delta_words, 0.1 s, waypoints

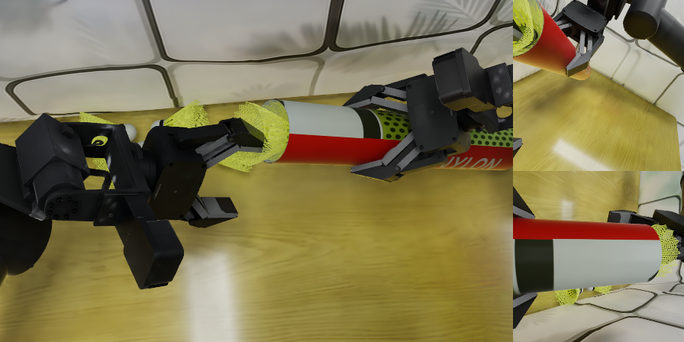R 115 663 253, -84 54 -7, -13 -8 99, 66. L -6 634 200, 84 53 14, -38 75 -54, 88. Camera 844, 0 95 31, 100 0 0

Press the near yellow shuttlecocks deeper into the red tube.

R right 0 close 41 L right 12 down 8 away 1 tipnear 1 cw 1 tipright 2 close 1
